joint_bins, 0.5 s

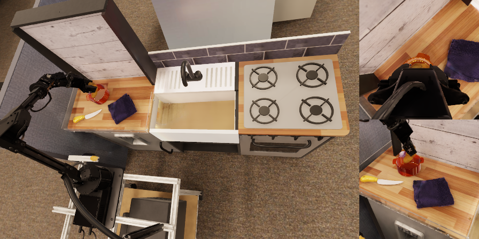R joints 25 15 15 -31 51 86, 356 89 86, 33 -30 -89, -69 -72 -1, 34. Camera -1 -501 700, 31 30 -90, 10 -96 -28

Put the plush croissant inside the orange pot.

128 128 128 128 128 128 0
